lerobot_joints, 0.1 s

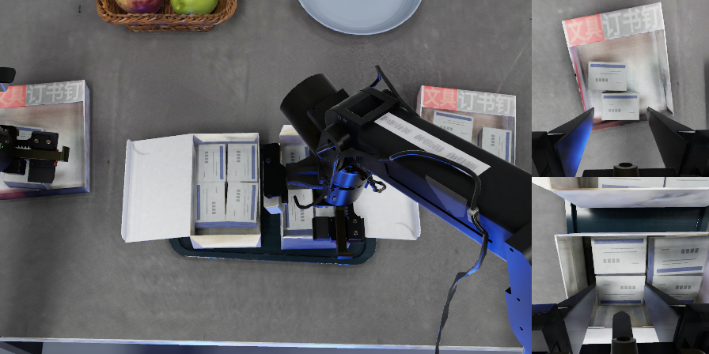R joints 36 110 78 -54 -1 -56, 291 -91 33, -1 4 -100, 100 2 -1, 55. L joints 2 95 61 -40 1 6, 342 308 55, 24 -2 -97, -8 -100 0, 65. Camera 2 -6 858, 37 0 -93, 1 -100 0
{"right_j1.pos": 36.0, "right_j2.pos": 110.3, "right_j3.pos": 77.9, "right_j4.pos": -54.4, "right_j5.pos": -1.2, "right_j6.pos": -56.0, "right_grip.pos": 63, "left_j1.pos": 2.3, "left_j2.pos": 95.3, "left_j3.pos": 61.0, "left_j4.pos": -39.9, "left_j5.pos": 0.9, "left_j6.pos": 6.3, "left_grip.pos": 74}

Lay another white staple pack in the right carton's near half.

{"right_j1.pos": 36.2, "right_j2.pos": 109.1, "right_j3.pos": 81.1, "right_j4.pos": -59.1, "right_j5.pos": -1.6, "right_j6.pos": -55.8, "right_grip.pos": 72, "left_j1.pos": 2.3, "left_j2.pos": 100.2, "left_j3.pos": 61.5, "left_j4.pos": -39.0, "left_j5.pos": 0.4, "left_j6.pos": 6.4, "left_grip.pos": 75}
